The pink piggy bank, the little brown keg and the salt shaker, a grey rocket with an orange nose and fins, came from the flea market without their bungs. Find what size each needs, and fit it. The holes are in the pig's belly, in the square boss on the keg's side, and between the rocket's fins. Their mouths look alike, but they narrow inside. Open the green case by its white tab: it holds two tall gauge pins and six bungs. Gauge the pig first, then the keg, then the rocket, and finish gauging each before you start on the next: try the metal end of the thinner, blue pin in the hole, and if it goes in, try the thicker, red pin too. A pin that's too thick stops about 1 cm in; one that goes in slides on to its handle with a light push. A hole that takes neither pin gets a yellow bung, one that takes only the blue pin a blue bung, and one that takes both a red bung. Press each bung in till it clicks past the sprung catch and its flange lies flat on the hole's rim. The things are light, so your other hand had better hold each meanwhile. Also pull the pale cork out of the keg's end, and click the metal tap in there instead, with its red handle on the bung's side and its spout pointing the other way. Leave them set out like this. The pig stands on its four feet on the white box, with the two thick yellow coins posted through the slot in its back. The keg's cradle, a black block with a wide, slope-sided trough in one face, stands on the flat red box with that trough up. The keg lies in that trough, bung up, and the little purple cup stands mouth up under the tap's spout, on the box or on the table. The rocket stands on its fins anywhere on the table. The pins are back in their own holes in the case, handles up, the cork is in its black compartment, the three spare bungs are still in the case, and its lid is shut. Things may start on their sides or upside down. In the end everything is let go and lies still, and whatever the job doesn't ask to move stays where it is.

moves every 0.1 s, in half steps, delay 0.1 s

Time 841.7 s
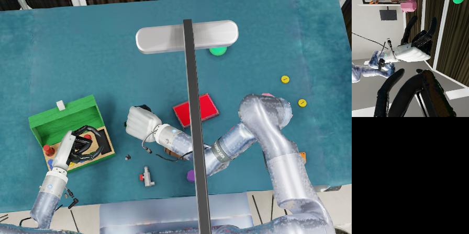C569 R479808358510596527403503525073e549716332 L449791340594482529471500596021e390728273

R495518493504492500500
R497518492504494500500
R495516491504492500500
R495516493504492500500
R496516496504494500500
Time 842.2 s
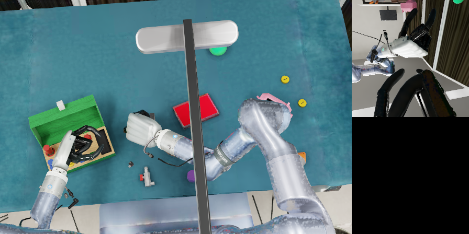C569 R478812357507595532402501518073e550721331 L449791340594482529471500596021e390728273

R499512494
R498504496
hold
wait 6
R494518503510488499500
R489536507522476498500
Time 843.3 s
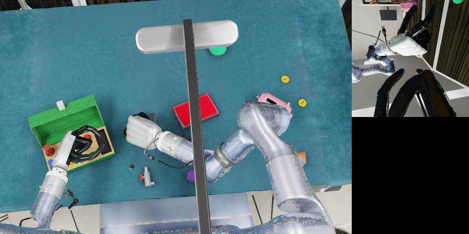C569 R477814357505594535401500515073e550724331 L449791340594482529471500596021e390728273

R500550504524470497500
R501544506522472498500
R503526506514482499500
R501516510506494501500
R500512516
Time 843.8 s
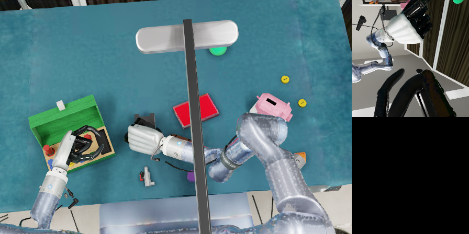C569 R476822359497586550400500495073e551734328 L449791340594482529471500596021e390728273

R503512512
R503512510
R503510510
R503510510
R501510508
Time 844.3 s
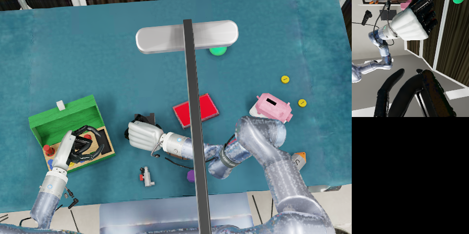C569 R476824362497586551400499495073e551737328 L449791340594482529471500596021e390728273

R501510508
R501510510
R503508506
R504504500498500498460
R502502498498500500460
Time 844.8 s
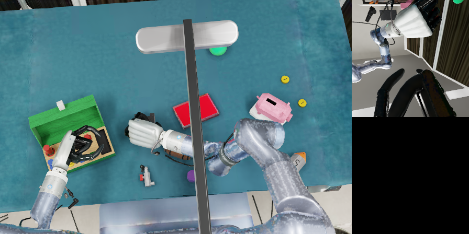C569 R476826364497586551400500495066e551738327 L449791340594482529471500596021e390728273

R502500500500500500460
R502502500500500500460
R502502500500500500460
R500500500500500500460
hold
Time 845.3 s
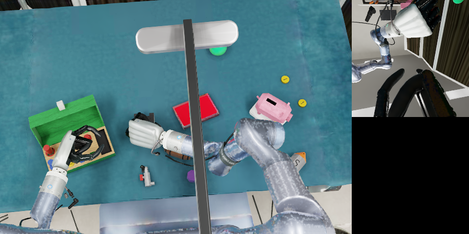C569 R476826364497586551400500495061e551737327 L449791340594482529471500596021e390727273

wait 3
R500486500 L500494502503510512500
R500472500 L502490504507520525500
R501470506489508509490 L515482514511526527500
R503476506476516516490 L528480517509526527500
R509476509474520517490 L540482518509526529526
R511474511474520517490 L546484519509526527526
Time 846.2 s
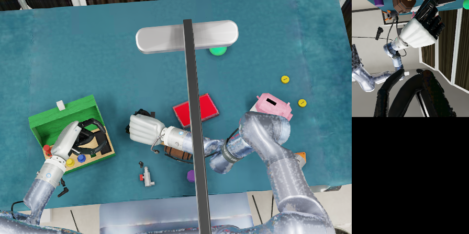C569 R477821364495591541400493502061e554733329 L452788342599502510490489599027e390719279

R517474512474520517490 L555496512509524527514
R521472514474518517490 L562506504511524527505
R523472514476518516490 L565520491508524523500
R522472516480516514490 L564528485506522521500
R515480510485512512490 L548524485503516514500
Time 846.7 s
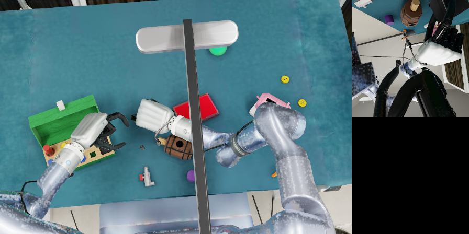C569 R481815366485597520404481522061e561729331 L466790343596527490516480597042e393715288

R517482512485512510490 L546524481505514513500
R519480508483512512490 L551534475506516517500
R523478514485512510490 L555536472503516514500
R523482512485512510490 L553536473503516514500
R521482512483512512490 L555538470504516517500
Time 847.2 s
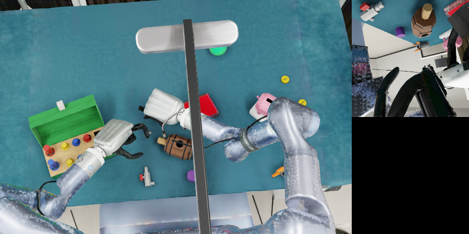C569 R487811368477597506410476536061e568725331 L478798338588543479533479592042e397721293

R525482513483512512490 L558538468504516517500
R527482515483512512490 L558538468502516516500
R527486513483512512490 L559536470504518517500
R525488513485512510490 L555532472503516514500
R529488511483514512490 L557530474504518517500
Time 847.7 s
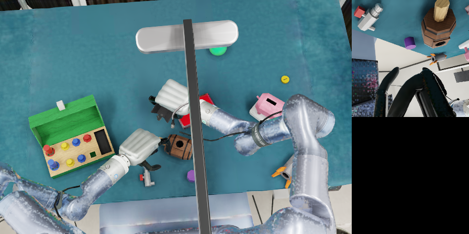C569 R493808371466594493417474550061e575722331 L492808331575559469550481585042e404729300

R533488513480514514490 L561532474506520521500
R525492511485510508490 L548522479503516514500
R527494513485512510490 L548520481502516516500
R531494513476516516490 L552526483507522525500
R541502516474518515490 L556524482506526523500
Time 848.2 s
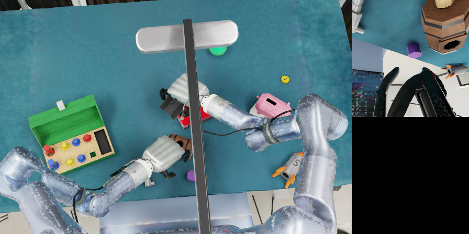C569 R500806373454587481427475564061e581721329 L504815326556574462566488574042e416733309

R537502514476518516490 L545526489507524525500
R535508512476518516490 L531528493509524527500
R531510511476518516490 L523526492507526525500
R527516509476518516490 L510516497505516515500
R521520506474518517490 L507506495500504504500
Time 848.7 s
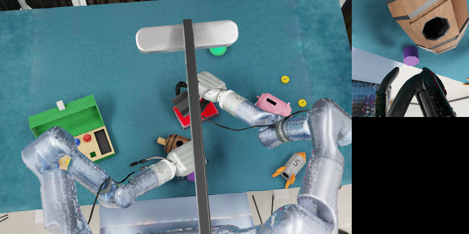C569 R508808375437572471443483581061e587723326 L512821324530586459582499558042e432730318

R518522504476516516490 L500504496
R514520503481514512490
R508516503485510510490
R504514502487508509490
R502514500489506507490
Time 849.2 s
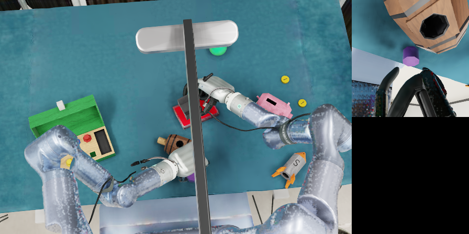C569 R512812376425557467456493590061e588728325 L512822324529586459582500557043e434729319

R502514500489506507490
R504516500489508505490
R502514500491506505490
R500506502494504503490
hold
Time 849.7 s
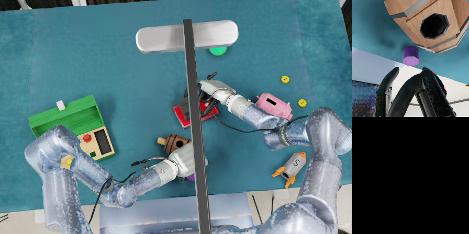C569 R512816376420550467462499592061e588731324 L512822324529586458582500557043e434729319

hold
hold
hold
R498506500497500506490 L500510500
R496514498495502510490 L500520500
R499524494 L500526498
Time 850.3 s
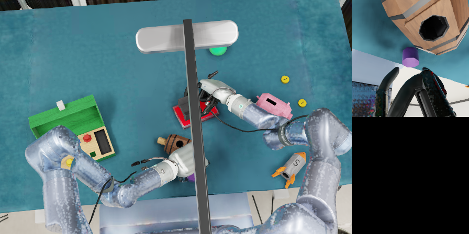C569 R512816377418547467462500593061e587732324 L512823324529586459582500557043e434730318

R498522496 L500526498
R498516498 L500522498
R500514498 L500518500
R500510498 L500508500500500500460
R500508498 L498502498500500500460
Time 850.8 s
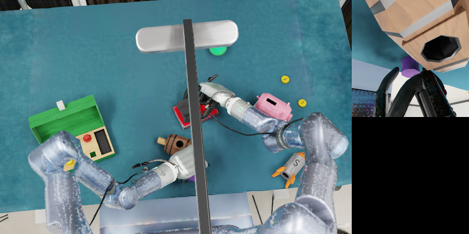C569 R512820376418546467463500593061e585736323 L512829324529586459582500557037e435735317

R500504498500498500525 L500500500500500500474
R500502498500498500525 L500500500500500500474
R502496498500500500520 L500500500500500500474
R504494498500500500507
R510486505500500500505
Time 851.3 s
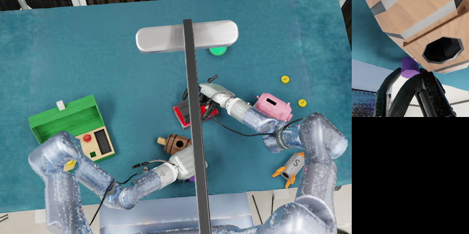C569 R512820376418546466462500592072e585736323 L512829324528586458582500557031e435735317

R511484507
R510486505
R508490501
R508490501
R508490501
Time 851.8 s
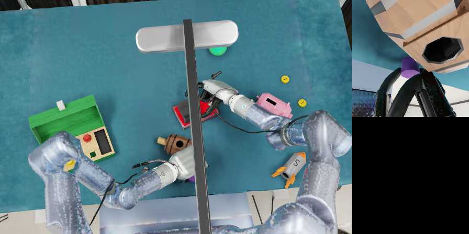C569 R514817377418546466462500593073e587733324 L512829324528586458582500557031e435735317

R508490501
R506494501
hold
hold
hold
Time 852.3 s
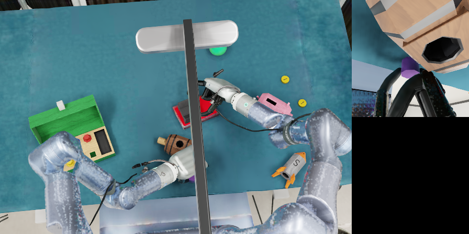C569 R515815378418546466462500593073e588731324 L512829324528586458582500557031e434734317

L500486500
L500472500
L500464504493496485490
L500466504485492472490
L496464502483492470490
L498456498485492470490
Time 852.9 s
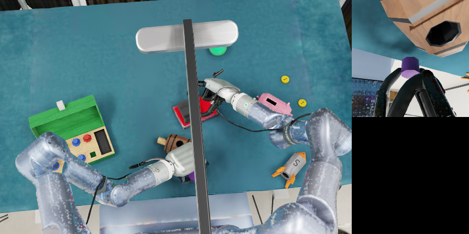C569 R515815377418546466462500592073e588731324 L513822323542578452580494560031e426733315

L500450496485492470490
L505444494483492468490
L508440497485492468490
L510438499485492470490
L514434503483492470490
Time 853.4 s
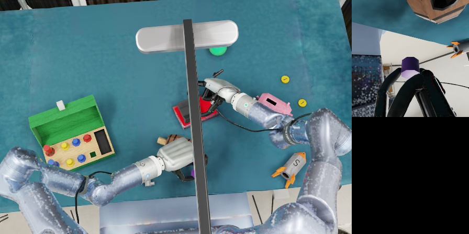C569 R515815377418546466462500592073e588731324 L515807321566553446571483569031e413734307

L517434508485492470490
L510462505494496483490
L511462509494494483490
L518446516485492474490
L514458516490494481490
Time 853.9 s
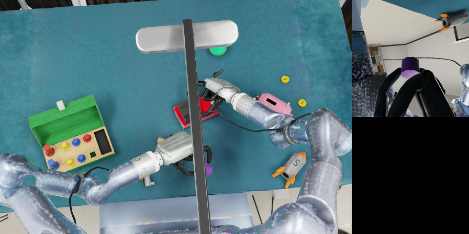C569 R515815377418546466462500592073e589732323 L520794323579529445561477576031e409734304

R504482498511506507500 L514462522492494481490
R510462497523510512500 L521448528485492472490
R511442489524512517500 L520442540485492468490
R510432483524512517500 L516446544483492468490
R506428477522512516474 L504458541487492472490
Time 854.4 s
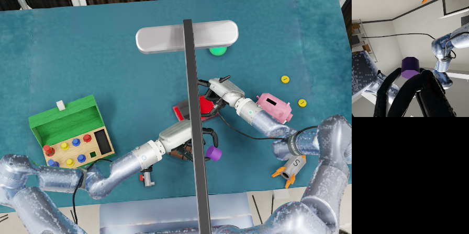C569 R517807375414545477466483593073e595733319 L524781330586500449549476584031e411736304

R507432475523512514474 L496466536488494477490
R504442478519510512489 L495476530492494481490
R505444472517508512500 L489480527492494481490
R506440464519508510500 L481480526488494479490
R504438462521508510500 L475484528490494481490
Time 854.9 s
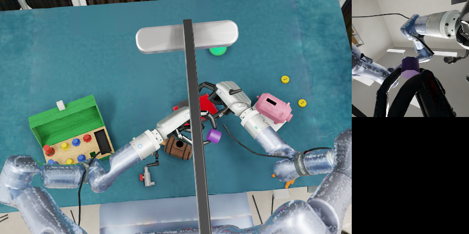C569 R518792368408539492476463590052e603735312 L522773339587476456538476589031e412738304

R502440460521508512500 L469488523490494479490
R503444454523508510500 L462490520488492477490
R501452456519506510500 L464494516490494481490
R500454458517506510500 L465494512488494479490
R498458460519506508500 L465494510488492477490
